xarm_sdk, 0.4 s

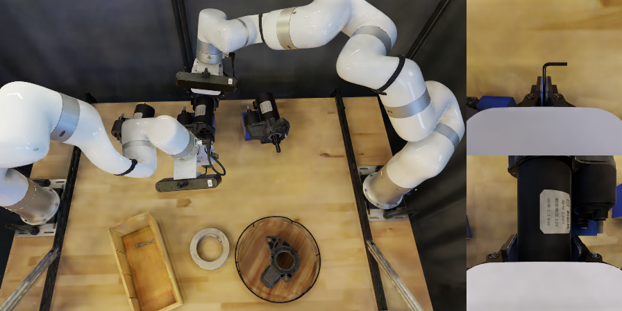R 297 16 97, -36 16 -92, 9 99 14, 63. L 93 9 85, 15 -26 -95, 7 96 -25, 3. Camera -324 -67 998, 43 -1 -90, -4 -100 -1
right.set_servo_cartesian([297.3, 16.0, 97.0, 171.4, -21.6, 178.2])
right.set_gripper_position(606)
left.set_servo_cartesian([92.5, 9.3, 84.8, -165.1, 9.2, 178.2])
left.set_gripper_position(32)

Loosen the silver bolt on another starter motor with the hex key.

right.set_servo_cartesian([297.3, 16.0, 97.0, 171.4, -21.6, 178.3])
right.set_gripper_position(211)
left.set_servo_cartesian([90.5, 1.2, 92.5, -190.6, 9.5, 173.3])
left.set_gripper_position(3)
